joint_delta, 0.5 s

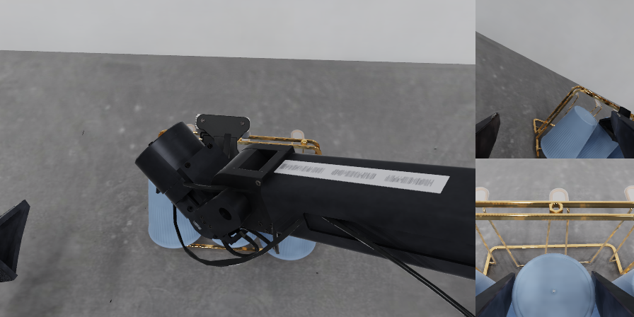R joints 56 106 81 -31 42 46, 348 6 145, 77 -3 -64, -4 -100 -1, 59. L joints -2 2 15 -16 15 -34, 219 249 213, 96 -28 -9, -19 -80 57, 88. Camera -50 -21 604, 69 4 -72, 5 -100 0

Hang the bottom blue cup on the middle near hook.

R500502501505493495471
